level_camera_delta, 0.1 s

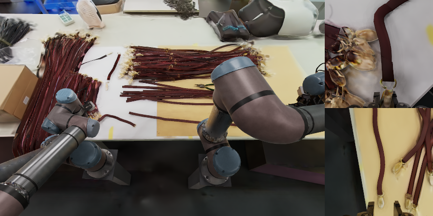R 667 753 405, 0 100 0, 18 0 98, 30. L -441 926 393, -7 100 -6, 68 0 -74, 17. Camera 970, 0 87 49, 100 0 0

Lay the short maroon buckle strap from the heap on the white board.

R500500500500500500501 L493522497500500500483
